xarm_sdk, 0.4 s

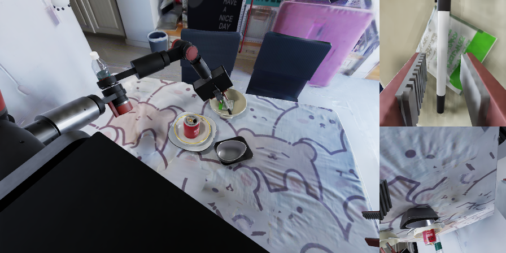R 396 -301 163, -22 57 -79, -96 2 29, 70. L 665 238 66, 37 -37 -85, -61 60 -52, 23. Base. Head 34 54. Camera 98 35 665, 48 33 -81, 57 -82 0
right.set_servo_cartesian([396.1, -300.9, 162.6, 160.1, 33.0, -102.6])
right.set_gripper_position(847)
left.set_servo_cartesian([664.7, 238.2, 66.3, -148.6, -0.2, -134.5])
left.set_gripper_position(275)
base.move(0.0, 0.0, 0.0)
head.move(34.4, 54.3)

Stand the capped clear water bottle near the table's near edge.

right.set_servo_cartesian([396.1, -301.0, 162.6, 160.2, 33.0, -102.5])
right.set_gripper_position(848)
left.set_servo_cartesian([646.1, 278.5, 126.7, -148.6, -0.1, -134.7])
left.set_gripper_position(850)
head.move(34.3, 54.4)
